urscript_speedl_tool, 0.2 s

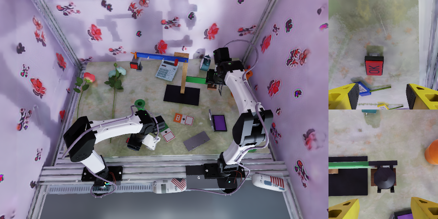R 252 723 601, 9 86 50, 99 0 -17, 52. L -167 863 326, -35 94 7, -27 -3 -96, 50. Camera 942, -2 86 51, 100 2 0

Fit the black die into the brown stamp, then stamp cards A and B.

speedl(in_tool([0.001, 0.002, 0.000, 0.00, 0.00, 0.00]), a=5) # right
rq_move(112) # right
speedl(in_tool([0.018, -0.001, 0.020, 0.03, -0.24, 0.11]), a=5) # left
rq_move(119) # left
